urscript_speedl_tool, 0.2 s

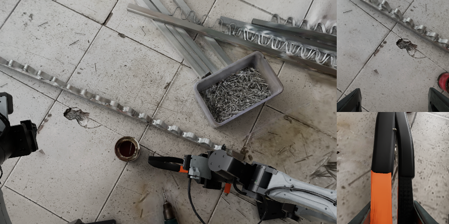R 73 996 50, -66 73 14, 14 -5 99, 37. L -339 739 119, -7 89 45, 99 -1 16, 66. Camera 1049, 0 98 21, 100 0 0

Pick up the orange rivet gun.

speedl(in_tool([-0.012, -0.002, 0.012, 0.00, 0.00, 0.00]), a=5) # right
rq_move(255) # right
speedl(in_tool([0.000, 0.000, 0.000, 0.00, 0.00, 0.00]), a=5) # left
rq_move(87) # left
